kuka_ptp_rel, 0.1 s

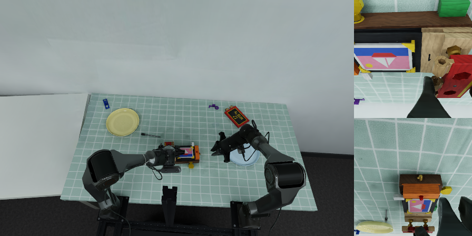R joints 8 92 -50 37 56 66, 251 -152 103, -6 49 -87, -99 -11 1, 15. L joints -58 96 -51 43 41 86, 254 65 86, 50 1 -87, -3 100 -1, 48. Camera -141 30 1025, 53 1 -85, 6 -100 3

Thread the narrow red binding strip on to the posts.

R: GRIP(15.8)
L: PTP_REL {A1 0.12, A2 0.02, A3 -0.01, A4 0.01, A5 -0.06, A6 0.08}
L: GRIP(36.5)
